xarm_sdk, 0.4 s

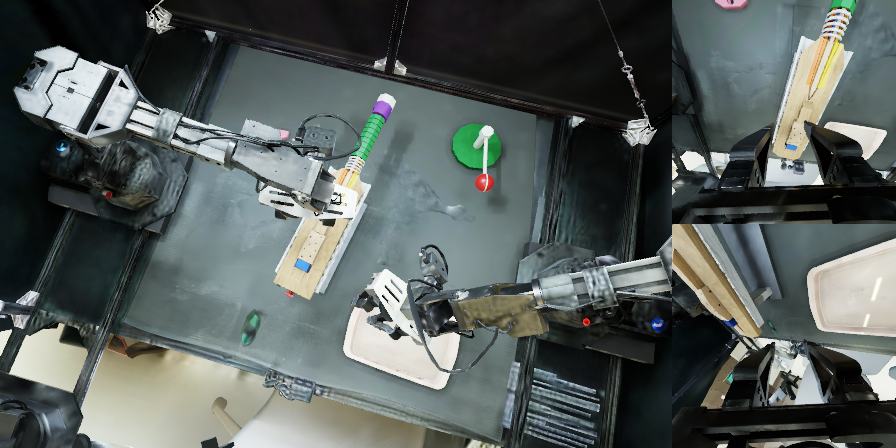R -147 -75 139, -10 60 -80, -42 -75 -51, 40. L -12 67 186, 8 8 -99, 11 -99 -7, 44. Camera -204 -40 936, 24 7 -97, 26 -97 0
right.set_servo_cartesian([-147.4, -74.9, 139.5, -147.3, 18.9, -17.1])
right.set_gripper_position(549)
left.set_servo_cartesian([-12.2, 66.9, 186.3, -176.0, -5.3, 6.1])
left.set_gripper_position(598)

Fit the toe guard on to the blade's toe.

right.set_servo_cartesian([-147.4, -75.0, 139.3, -147.4, 19.0, -17.2])
right.set_gripper_position(541)
left.set_servo_cartesian([34.5, 96.0, 179.4, -174.0, -9.9, 24.1])
left.set_gripper_position(606)
